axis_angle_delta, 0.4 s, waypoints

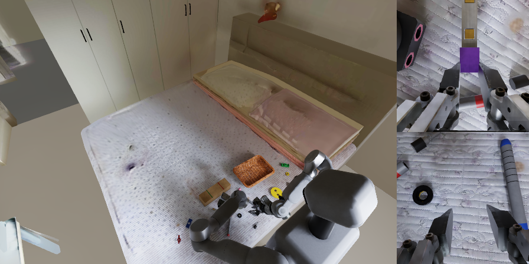R 320 -136 55, 48 9 -87, 18 -98 0, 41. L 419 34 48, 22 11 -97, 48 -88 1, 20. Camera 41 520 1495, 56 -40 -73, -58 -81 0

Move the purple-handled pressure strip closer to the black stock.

right position: 0.0 0.0 0.0; gripper: 4.2
left position: 0.2 -0.4 -1.8; rotation: 0.45 -0.88 -0.15 0.6; gripper: 0.0
